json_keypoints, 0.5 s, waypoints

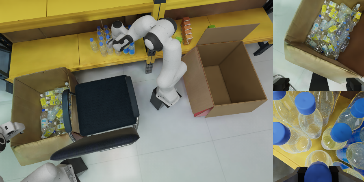R 578 -452 551, 21 1 -98, 5 -100 0, 29. L 325 534 689, -2 1 -100, -1 -100 -1, 78. Camera -223 -28 1734, 26 -22 -94, -63 -77 0
{"right": {"points": [553.0, -453.3, 668.1, 576.5, -427.2, 550.7, 579.1, -476.6, 550.7]}, "left": {"points": [326.6, 532.0, 808.6, 324.1, 484.6, 688.1, 325.5, 582.6, 689.3]}}

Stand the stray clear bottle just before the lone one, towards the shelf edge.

{"right": {"points": [552.4, -453.6, 693.6, 576.6, -442.2, 576.2, 577.7, -462.2, 576.2]}}
